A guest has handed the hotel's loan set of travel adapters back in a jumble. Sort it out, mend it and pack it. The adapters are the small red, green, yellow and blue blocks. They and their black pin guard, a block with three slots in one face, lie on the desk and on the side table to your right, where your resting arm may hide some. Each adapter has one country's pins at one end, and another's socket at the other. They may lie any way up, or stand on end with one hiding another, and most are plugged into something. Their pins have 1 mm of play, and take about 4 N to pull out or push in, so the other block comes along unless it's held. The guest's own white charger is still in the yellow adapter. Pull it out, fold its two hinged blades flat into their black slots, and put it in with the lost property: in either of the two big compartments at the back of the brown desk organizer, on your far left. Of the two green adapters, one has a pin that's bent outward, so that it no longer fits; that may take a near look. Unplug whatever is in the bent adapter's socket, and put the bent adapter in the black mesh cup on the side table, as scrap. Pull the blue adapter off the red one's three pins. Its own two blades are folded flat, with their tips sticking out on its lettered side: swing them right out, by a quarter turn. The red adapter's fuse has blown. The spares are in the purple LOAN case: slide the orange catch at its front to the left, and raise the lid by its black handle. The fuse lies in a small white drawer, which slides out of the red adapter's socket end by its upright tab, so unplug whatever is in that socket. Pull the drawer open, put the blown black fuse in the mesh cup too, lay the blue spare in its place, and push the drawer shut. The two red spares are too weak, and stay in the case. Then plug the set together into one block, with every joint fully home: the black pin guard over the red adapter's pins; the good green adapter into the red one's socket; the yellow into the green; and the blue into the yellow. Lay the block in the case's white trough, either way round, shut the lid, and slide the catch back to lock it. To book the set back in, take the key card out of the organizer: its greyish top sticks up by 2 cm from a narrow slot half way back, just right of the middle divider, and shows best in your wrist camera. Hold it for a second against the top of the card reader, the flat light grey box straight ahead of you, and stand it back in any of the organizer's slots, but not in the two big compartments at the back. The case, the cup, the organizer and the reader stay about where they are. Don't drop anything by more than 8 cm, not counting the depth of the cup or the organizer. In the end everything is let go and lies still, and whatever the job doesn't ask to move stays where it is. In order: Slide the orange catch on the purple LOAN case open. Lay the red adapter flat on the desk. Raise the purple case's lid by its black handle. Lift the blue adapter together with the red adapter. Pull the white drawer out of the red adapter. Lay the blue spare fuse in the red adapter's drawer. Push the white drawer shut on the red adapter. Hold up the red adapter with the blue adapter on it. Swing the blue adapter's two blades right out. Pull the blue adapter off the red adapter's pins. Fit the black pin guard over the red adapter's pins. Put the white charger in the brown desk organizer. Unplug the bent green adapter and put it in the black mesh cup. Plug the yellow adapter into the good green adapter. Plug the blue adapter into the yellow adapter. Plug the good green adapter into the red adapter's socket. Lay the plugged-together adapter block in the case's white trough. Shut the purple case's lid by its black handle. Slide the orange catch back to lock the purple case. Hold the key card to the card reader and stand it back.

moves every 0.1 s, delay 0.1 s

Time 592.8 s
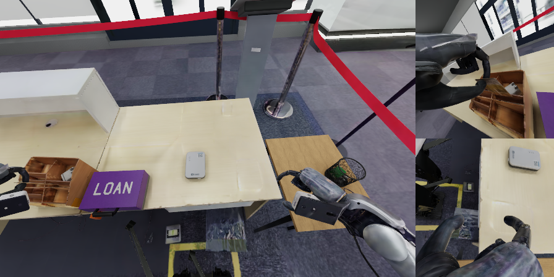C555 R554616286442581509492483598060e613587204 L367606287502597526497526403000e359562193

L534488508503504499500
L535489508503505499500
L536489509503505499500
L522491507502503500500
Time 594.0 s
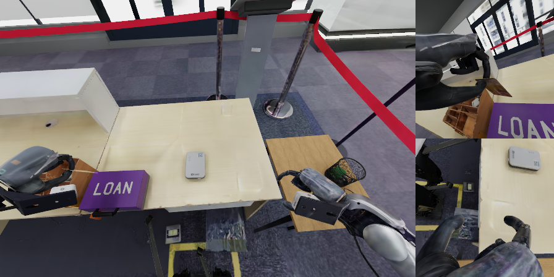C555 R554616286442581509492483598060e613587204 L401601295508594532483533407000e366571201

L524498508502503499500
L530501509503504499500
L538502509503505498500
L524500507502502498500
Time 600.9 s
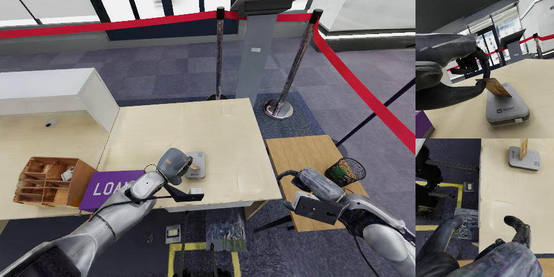C555 R554616286442581509492483598061e613587204 L478637315526586544456551426000e423587234

L494463499
L474459497499497501500
L457466494496494502500
L448470492495494502500
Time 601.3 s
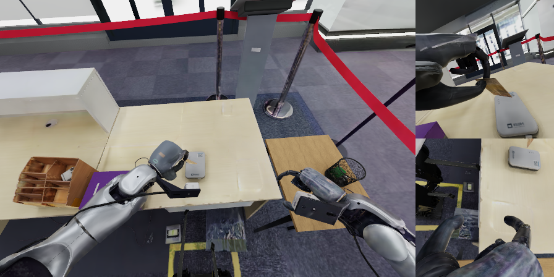C555 R554616286442581509492483598061e613587204 L471621313524588541459548422000e410588231

L448471491496495502500
L447472492496494503500
L448473492495494503500
L454480492496495502500
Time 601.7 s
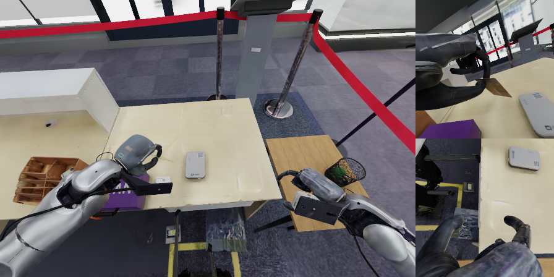C555 R554616286442581509492483598061e613587204 L454610310520591536463541417000e396586226

L460487493497496502500
L463491493496496502500
L476494496498497501500
L476494495498497502500
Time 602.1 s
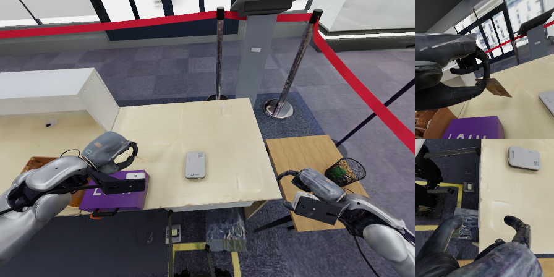C555 R554616286442581509492483598061e613587204 L439605308516593533468536413000e385582222

L471493493496497501500
L463490494497496502500
L476495495498497502500
L476495495497497501500
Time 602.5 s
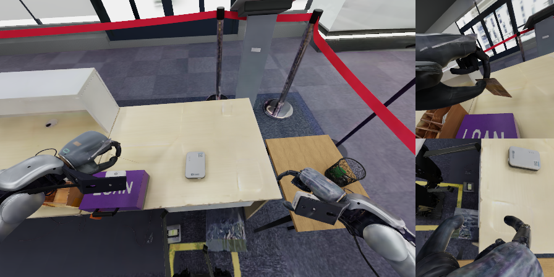C555 R554616286442581509492483598061e613587204 L426601306512595529472532409000e378578219

L471494494496497501500
L463492494497496502500
L476496495498497502500
L476497495497497502500
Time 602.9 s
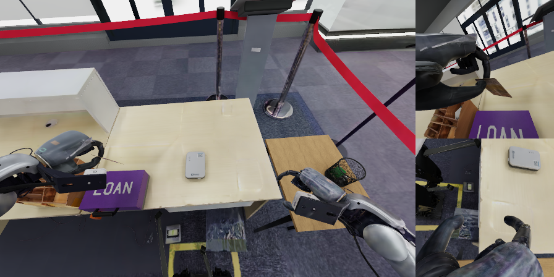C555 R554616286442581509492483598061e613587204 L415599304510596525476527407000e373574215

L471495494496497501500
L463494494497496502500
L475497495498497502500
L475498494497497501500
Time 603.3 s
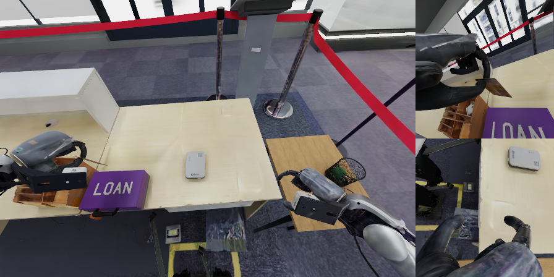C555 R554616286442581509492483598061e613587204 L404597302507597522480523405000e368570212

L469497494496496501500
L461497494496495502500
L475498495497497502500
L475502495497497502500
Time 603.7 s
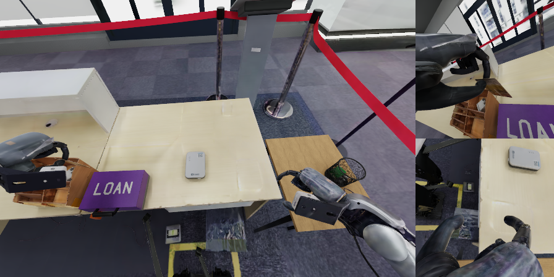C555 R554616286442581509492483598061e613587204 L392596299505598517485518403000e364566209

L470504494496496501500
L463505494496495501500
L476504496498497501500
L476505496498497502500
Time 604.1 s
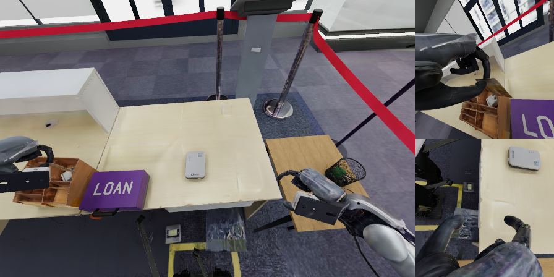C555 R554616286442581509492483598061e613587204 L381597297503599512489513401000e362562207

L471507494497497501500e493488496
L464508493496496502500
L474502497498497502500
L477507498498497501500
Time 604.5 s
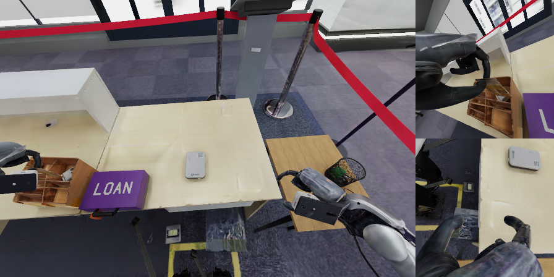C555 R554616286442581509492483598061e613587204 L371600295502600508493508401000e360559206

L474515496497497501500
L477512497498497501500
L491518499
L499527500
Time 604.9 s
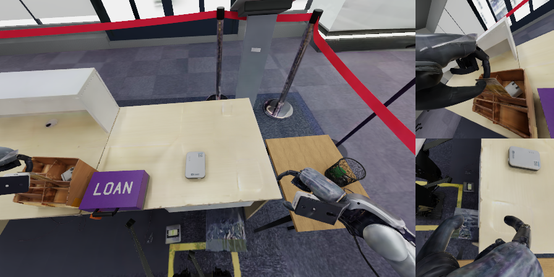C555 R554616286442581509492483598061e613587204 L361606294500600506497506400000e360560206

L503523499
L502518499
L501518500
L502520499
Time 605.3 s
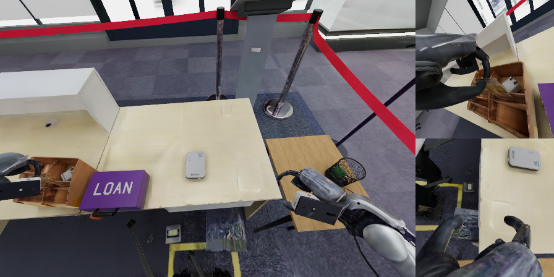C555 R554616286442581509492483598061e613587204 L361615294500600505497505400000e362563207

L503511500
L502509500
L501509500
L502510500e500499503
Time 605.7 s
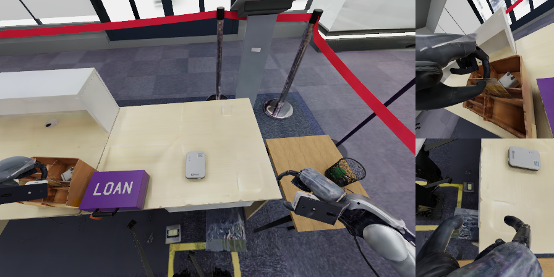C555 R554616286442581509492483598061e613587204 L362619294500600505497505400000e363565208

L502508500e500498503
L498502502
L498502501
L501505501
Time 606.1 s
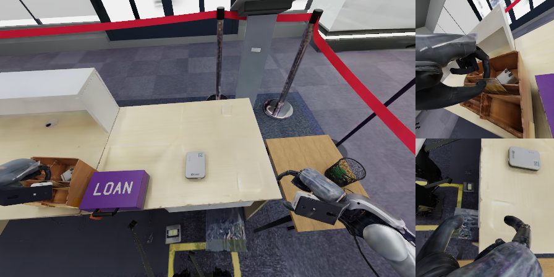C555 R554616286442581509492483598061e613587204 L362622293501600505497505400000e364565209

L501505501
L502504501
L501502501
hold
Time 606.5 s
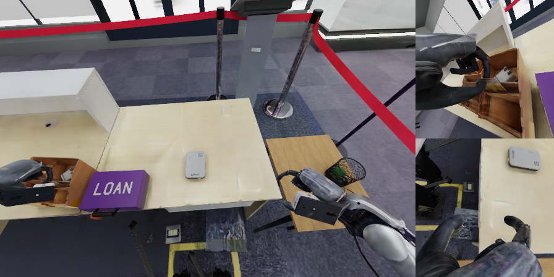C555 R554616286442581509492483598061e613587204 L362623294501600505497505400000e364566209

hold
hold
L501500500500500501528
L501500500500500500528
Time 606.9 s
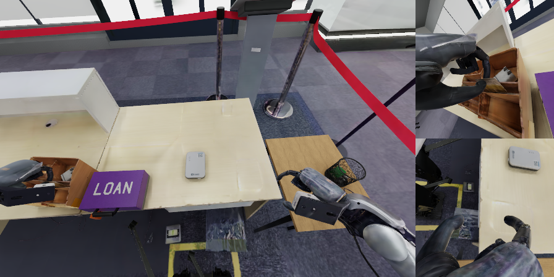C555 R554616286442581509492483598061e613587204 L362623294500600505497505400007e364566210

L501500500500500500517
hold
hold
hold
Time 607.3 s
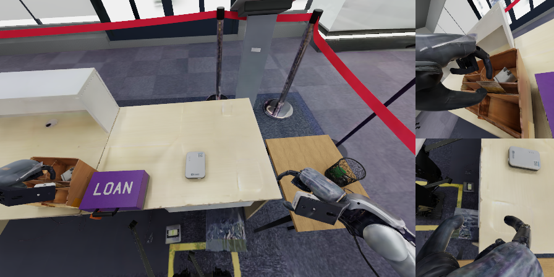C555 R554616286442581509492483598061e613587204 L362623294500600505497505400023e364565209

hold
L500482499
L500465498
L496456498
L496457497
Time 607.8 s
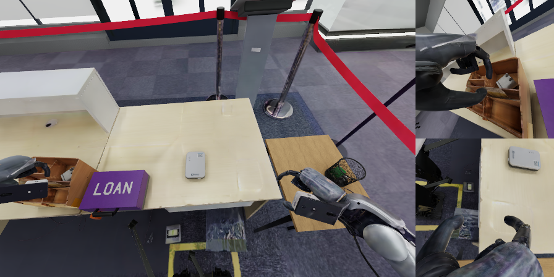C555 R554616286442581509492483598061e613587204 L363613293501600505497505400023e362562207

L496473498
L497489500
hold
hold
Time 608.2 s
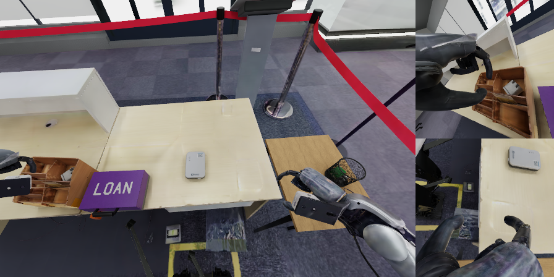C555 R554616286442581509492483598061e613587204 L362606293500600505497505400023e359557205

hold
hold
hold
hold
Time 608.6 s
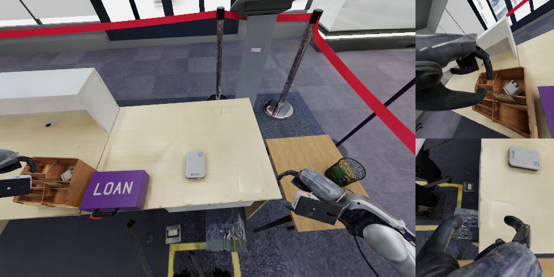C555 R554616286442581509492483598061e613587204 L362606293500600505497505400023e359557205

hold
hold
hold
hold
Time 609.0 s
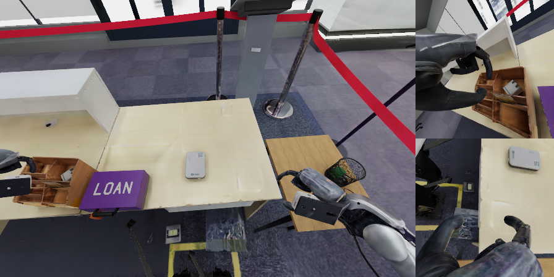C555 R554616286442581509492483598061e613587204 L362606293500600505497505400023e359557205

hold
hold
hold
hold
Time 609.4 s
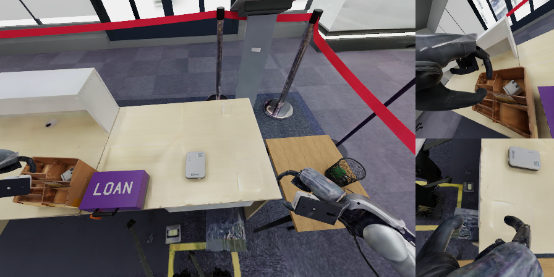C555 R554616286442581509492483598061e613587204 L362606293500600505497505400023e359557205

done
